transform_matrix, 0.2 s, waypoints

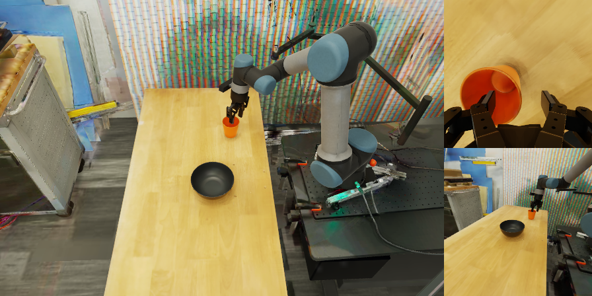R 428 -299 84, 8 9 -99, -67 -74 -12, 57. Camera 542 789 1140, -3 -65 -76, -100 4 0
matrix: 0.742 -0.666 0.078 0.428 -0.670 -0.737 0.086 -0.299 0.000 -0.116 -0.993 0.084; gripper: 0.057

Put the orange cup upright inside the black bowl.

matrix: 0.742 -0.666 0.077 0.429 -0.670 -0.737 0.085 -0.300 0.000 -0.115 -0.993 0.079; gripper: 0.056
